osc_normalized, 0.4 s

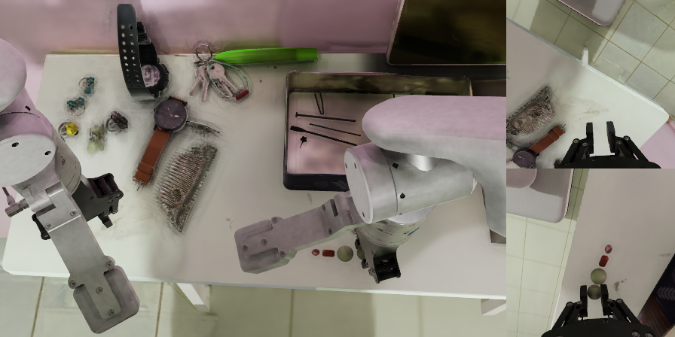R 313 -105 20, 1 0 -100, 96 28 1, 16. L 330 197 73, 0 0 -100, -54 84 0, 17. Camera 138 -6 708, 37 4 -93, 2 -100 -4

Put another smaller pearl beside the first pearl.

[-0.005, 0.008, -0.009, 0.000, 0.000, 0.000, 1.00, 0.000, 0.000, 0.000, 0.000, 0.000, 0.000, 0.52]
